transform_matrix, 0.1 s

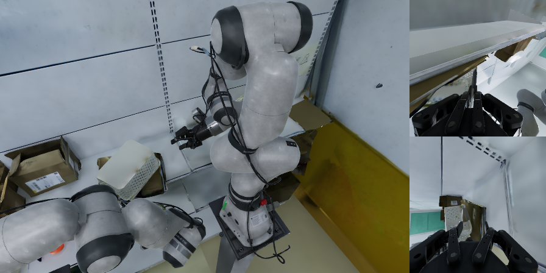R 345 -248 109, 26 81 -52, -6 -53 -85, 60. L 202 39 57, 66 47 59, -58 81 0, 9. Camera -307 -83 874, 62 -29 -73, -42 -91 0
right matrix: 0.964 -0.061 0.259 0.345 -0.251 -0.526 0.812 -0.248 0.087 -0.848 -0.523 0.109; gripper: 0.060
left matrix: 0.478 -0.582 0.658 0.202 0.341 0.813 0.472 0.039 -0.810 -0.001 0.587 0.057; gripper: 0.009

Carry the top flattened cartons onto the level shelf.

right matrix: 0.964 -0.061 0.259 0.345 -0.251 -0.526 0.812 -0.248 0.087 -0.848 -0.523 0.108
left matrix: 0.474 -0.584 0.658 0.202 0.343 0.812 0.473 0.040 -0.811 0.001 0.586 0.053; gripper: 0.000
